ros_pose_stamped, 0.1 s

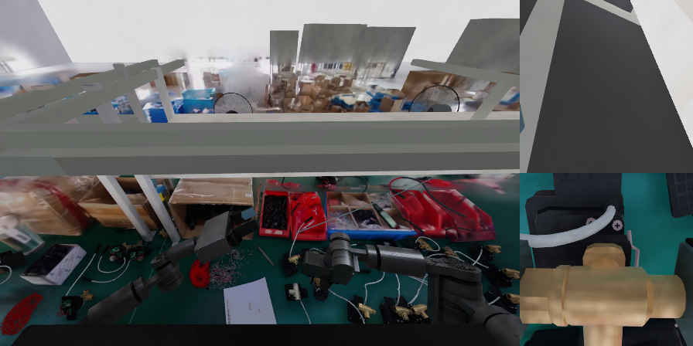R 344 -234 87, -2 0 -100, 25 97 0, 53. L 385 20 421, 26 -91 32, 89 10 -44, 73. Base. Camera 71 -2 837, 78 0 -62, 0 -100 0
right_pose: {position: {x: 0.3437, y: -0.2340, z: 0.0873}, orientation: {x: -0.126, y: -0.992, z: 0.000, w: 0.010}}
right_gripper: {position: 0.0529}
left_pose: {position: {x: 0.3853, y: 0.0201, z: 0.4208}, orientation: {x: 0.230, y: 0.535, z: -0.631, w: 0.512}}
left_gripper: {position: 0.0733}
base: {forward: 0.0000, left: 0.0000, turn_left: 0.000}

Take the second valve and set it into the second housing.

right_pose: {position: {x: 0.3437, y: -0.2340, z: 0.0840}, orientation: {x: -0.126, y: -0.992, z: 0.000, w: 0.010}}
right_gripper: {position: 0.0399}
left_pose: {position: {x: 0.3854, y: 0.0199, z: 0.4208}, orientation: {x: 0.229, y: 0.535, z: -0.631, w: 0.512}}
left_gripper: {position: 0.0738}
